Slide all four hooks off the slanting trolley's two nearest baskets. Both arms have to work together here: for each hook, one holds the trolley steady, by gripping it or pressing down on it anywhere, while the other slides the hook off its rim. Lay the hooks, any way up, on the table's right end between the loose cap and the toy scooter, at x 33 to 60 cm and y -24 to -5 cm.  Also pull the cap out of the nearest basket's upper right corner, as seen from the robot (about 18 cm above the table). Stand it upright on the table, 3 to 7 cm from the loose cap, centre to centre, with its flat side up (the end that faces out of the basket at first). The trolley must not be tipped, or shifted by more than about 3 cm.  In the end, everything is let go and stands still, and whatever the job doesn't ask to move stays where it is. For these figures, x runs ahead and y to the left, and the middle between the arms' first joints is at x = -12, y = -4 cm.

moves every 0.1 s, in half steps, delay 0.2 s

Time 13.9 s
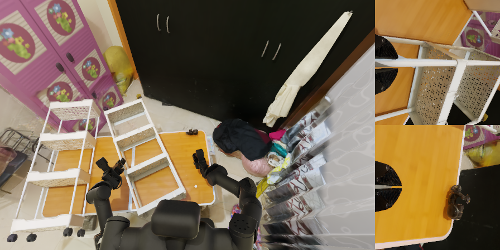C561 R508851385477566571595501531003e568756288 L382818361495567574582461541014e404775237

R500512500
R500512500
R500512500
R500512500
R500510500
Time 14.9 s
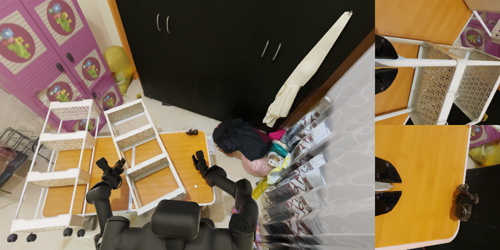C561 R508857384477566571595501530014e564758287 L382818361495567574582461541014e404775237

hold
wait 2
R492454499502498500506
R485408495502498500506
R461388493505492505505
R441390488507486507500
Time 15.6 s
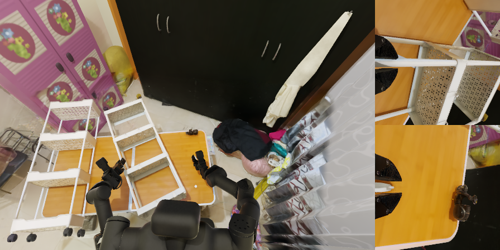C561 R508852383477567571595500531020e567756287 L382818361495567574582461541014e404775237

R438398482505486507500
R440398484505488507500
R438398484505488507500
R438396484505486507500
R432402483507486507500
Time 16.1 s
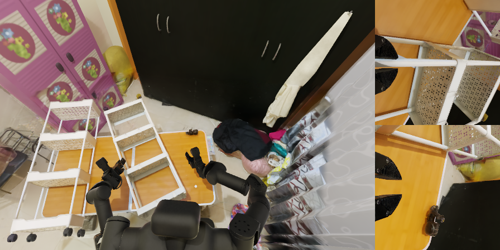C561 R495826379467563571592503540023e578748289 L382818361495567574582461541014e404775237

R426410482507486507500
R425438475505488507500
R429454478505490505500
R438470480503492505500
R437478479503492505500
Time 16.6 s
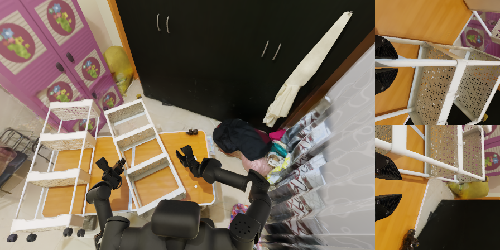C561 R477806374456557569586506550023e579744293 L382818361495567574582461541014e404775237

R433486479504492503500
R454494484502494502500
R456498485502494502500
R444502483502494502500
R454500482
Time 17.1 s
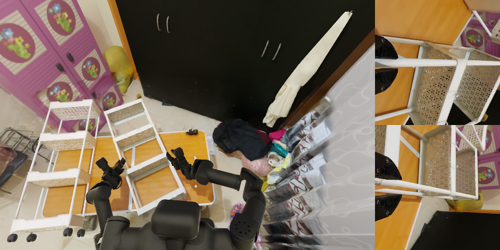C561 R463802369450554568583507556023e572746295 L382818361495567574582461541014e404775237

R456502483502496502500
R444502483504494503500
R453502480502494502500
R458502483502496502500
R444502483502496502500
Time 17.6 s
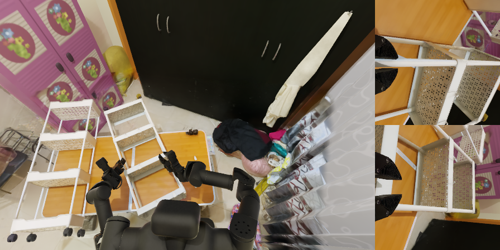C561 R450802365445551566580508560023e564749297 L382818361495567574582461541014e404775237

R453500480
R456500485502494502500
R444502483502494502500
R454502482
R454500482502494502500
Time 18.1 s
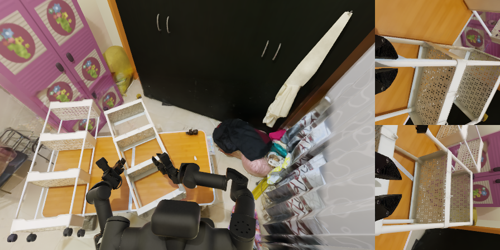C561 R438802361442549564577509563023e557751298 L382818361495567574582461541014e404775237

R446502483504494503500
R455500480
R460502483502496502500
R460502487502496502500
R454502482500494502500
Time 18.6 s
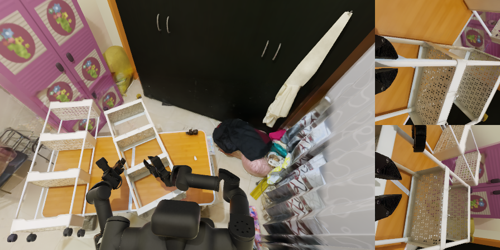C561 R426802357438547563574509567023e548753298 L382818361495567574582461541014e404775237

R475500492
R481500493
R477500492502498500500
R475500490
R483502493
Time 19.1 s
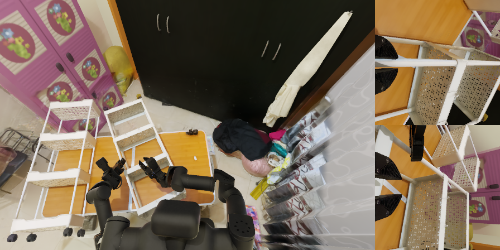C561 R418802354435546561572510569023e542753298 L382818361495567574582461541014e404775237

R485502493500498500500
R487500494
R488500496502498502500
R487500496
R489504494
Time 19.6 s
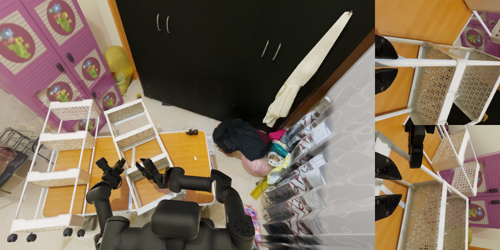C561 R414802353434545560571510570023e539754298 L382818361495567574582461541014e404775237

R490500496
R496500499
hold
hold
hold
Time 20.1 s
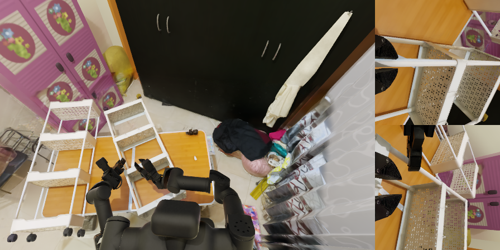C561 R412802352433544560570510570023e537754297 L382818361495567574582461541014e404775237

R496518497
R494536497
R499540496498500498494
R500530498500500500495
R500516500500500500493
R500514498498500500495
R498504500500500500482
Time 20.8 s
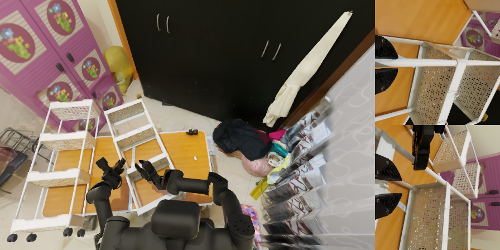C561 R412808352433544560570510570019e535756295 L382818361495567574582461541014e404775237

R500502500500500500484
R500500498500500500491
R502500502500502500495
R502500502500502500495
R502500502500500500495
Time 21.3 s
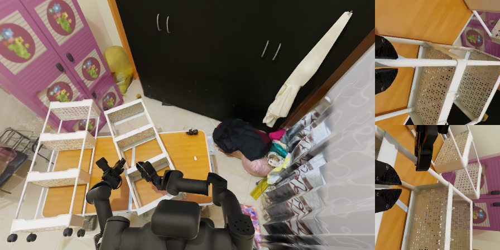C561 R411809352433544560570510570005e534756295 L382818361495567574582461541014e404775237

R507500493
R511502484
R514502476
R517502472
R512490478
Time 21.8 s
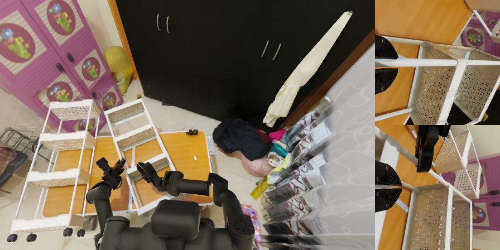C561 R412809350433544560570510570004e536757294 L382818361495567574582461541014e404775237

R505478481
R506460499
R513452518
R509464520
R501484506
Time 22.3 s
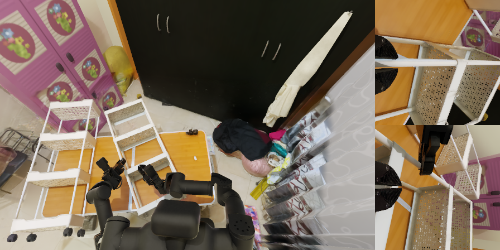C561 R416805347434545560570510570003e541756295 L382818361495567574582461541014e404775237

R499498496
hold
hold
R496500497
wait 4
R528500513498504498497
R555500525498508498497
R546496526500506498497
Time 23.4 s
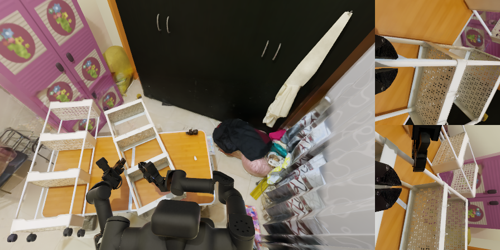C561 R417801348434545560571510570003e543754297 L382818361495567574582461541014e404775237

R545496522500506498497
R555494525500508498497
R545498524500506498497
R545496524498506498497
R556496528498506498497
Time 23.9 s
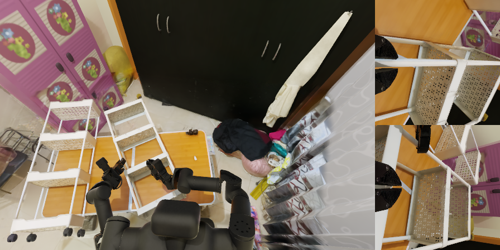C561 R430802354439547564575509565003e552753297 L382818361495567574582461541014e404775237

R546496526
R545498524500506498497
R553496525498508498497
R545498524500506498497
R545496524500506500497
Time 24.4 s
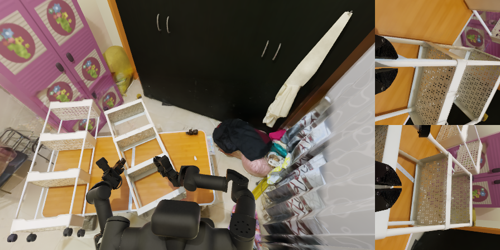C561 R442802359443549566578508562003e560751297 L382818361495567574582461541014e404775237

R556496528498508500497
R547496524500506498497
R543494523500506498497
R555496525500506498497
R547496524500506498497
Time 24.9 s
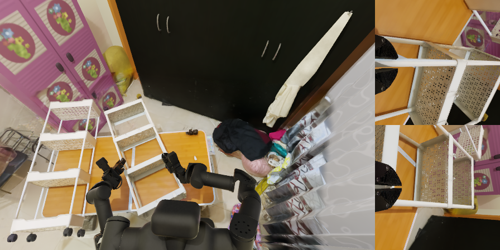C561 R454802365448550569582508557003e567748296 L382818361495567574582461541014e404775237

R545498524500506498497
R554498527498508498497
R549500524500508498497
R543506523500506498497
R551516525498508498497
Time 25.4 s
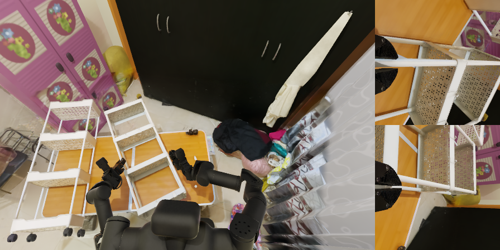C561 R467803371453552571585506552003e574746294 L382818361495567574582461541014e404775237

R545514522498508498497
R539524519500506498497
R545536522498508498497
R542534517499508496497
R530538513498508498497
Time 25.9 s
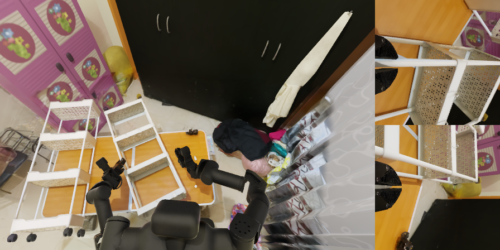C561 R477807376457553573588505547003e577746292 L382818361495567574582461541014e404775237

R532552513498508498497
R527544509498506498497
R521546508498506498497
R520554511500506498497
R519546505
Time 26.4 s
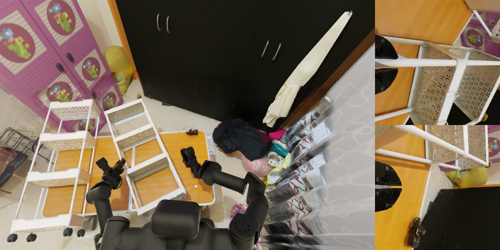C561 R485817380464555575591504541003e576748290 L382818361495567574582461541014e404775237

R522548504498506498497
R523556510498508498497
R517546505498506498497
R519546507499504496497
R522556512498506498497
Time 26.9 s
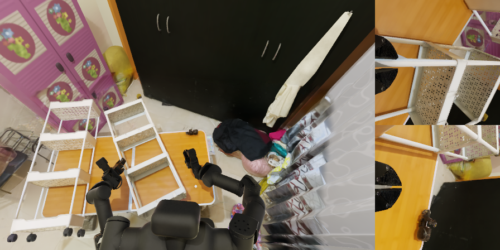C561 R490830382469557576593503536003e572753289 L382818361495567574582461541014e404775237

R521546506498506498497
R518548503498506498497
R515554509500506498497
R513548504
R508540501
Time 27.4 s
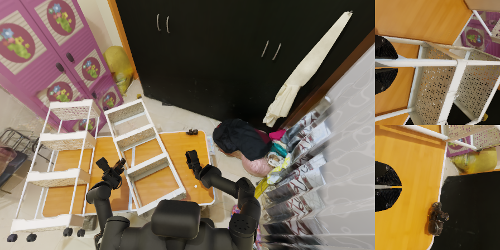C561 R495841384473558577595501532003e566757288 L382818361495567574582461541014e404775237

R504536501
R504536499
R504530499
R502524500
R502514498
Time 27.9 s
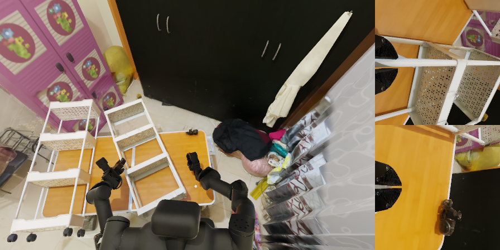C561 R496851385474558577595501531003e559761287 L382818361495567574582461541014e404775237

R502512498
R500512500
R500512500
R500512500
R500510500
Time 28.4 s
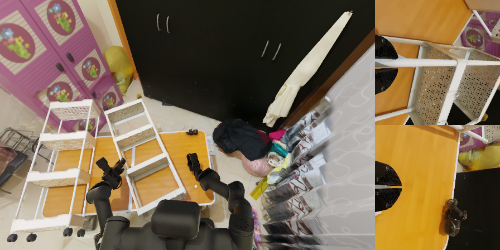C561 R497855385475558577595501531003e556762286 L382818361495567574582461541014e404775237

R500508498500500500515
R500506500500500500515
R500504500500500498512
R498500500500500500505
hold
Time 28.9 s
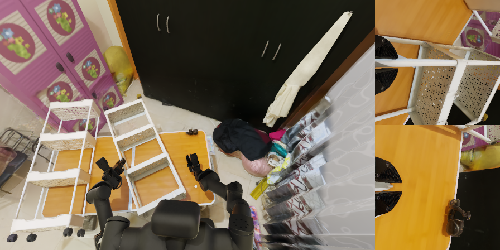C561 R497857385475558577595501531014e554763286 L382818361495567574582461541014e404775237

hold
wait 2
R499456494500500500506
R498412488498500498506
R487390478496496499505
R474392461492494499500
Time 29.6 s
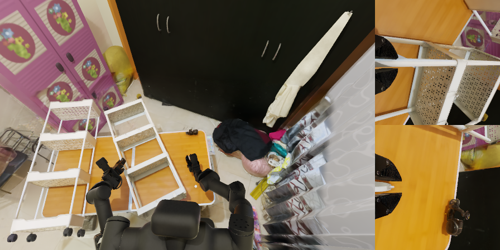C561 R497853383476560577595500530020e559761286 L382818361495567574582461541014e404775237

R475396453490494498500
R475392455492494499500
R479394456492494497500
R477396456492494497500
R476400449492494497500
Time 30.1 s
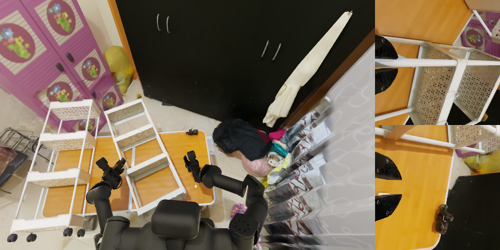C561 R493828372476567570594499533023e577750289 L382818361495567574582461541014e404775237

R473406441490494498500
R473430441492494499500
R477450445494494497500
R481466444492496497500
R477474443492496497500
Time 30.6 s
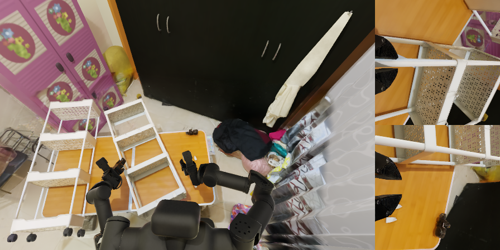C561 R488807357476574562593500537023e582742291 L382818361495567574582461541014e404775237

R476482439492496497500
R473490433492496499500
R473498431492496499500
R473502429490496496500
R473500429490496496500
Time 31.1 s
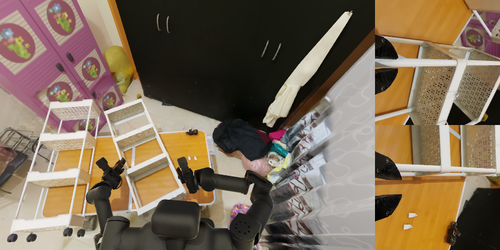C561 R483803341477579556592499539023e581743292 L382818361495567574582461541014e404775237

R473500429490494498500
R474502427490494498500
R476500435492496497500
R479500444492498499500e480502513
R483500455494498499500e485494516
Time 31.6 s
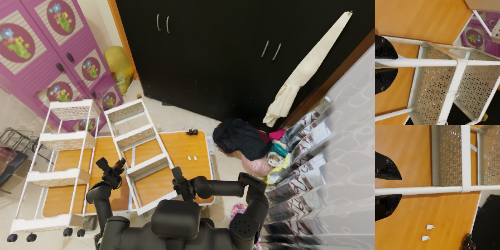C561 R477803323478584549591499543023e576747292 L382818361495567574582461541014e404775237

R492500476
R491500480498498500500
R493500481
R492500476496498499500e490490514
R493500481e491484519
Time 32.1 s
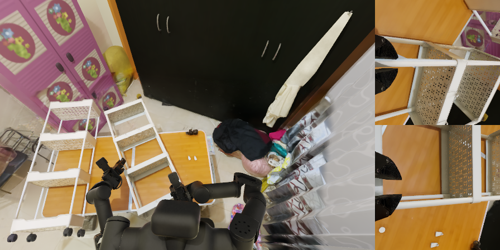C561 R474803315478586545590500544023e573747294 L382818361495567574582461541014e404775237

R494496489
R496498487
R496500489498498500500
R494502487e491484517
R494500489e489480520
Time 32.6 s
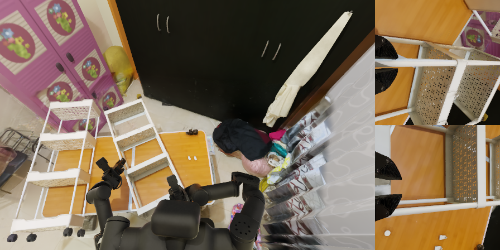C561 R473803310478587543590501544023e571746296 L382818361495567574582461541014e404775237

R497498493
hold
hold
hold
hold
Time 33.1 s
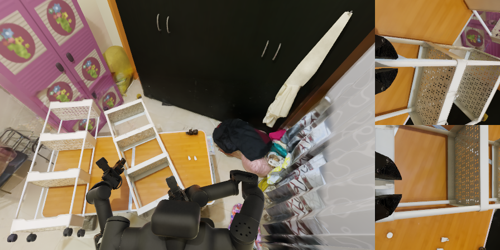C561 R472803309478588543589501545023e570744298 L382818361495567574582461541014e404775237

R496518499
R492536499
R496538497498502498494
R499530496498502498494e491496507
R500518500500500500493e494488511
R502510502500500500495
R501504504500500500482
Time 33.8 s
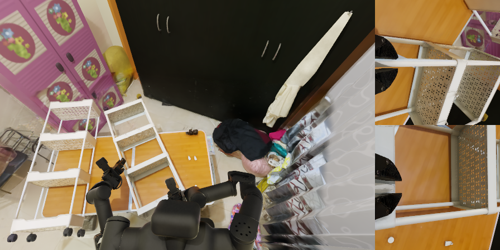C561 R471810308478588542590501544019e568745298 L382818361495567574582461541014e404775237

R502502502500500500484
R502502502500500498492
hold
hold
hold
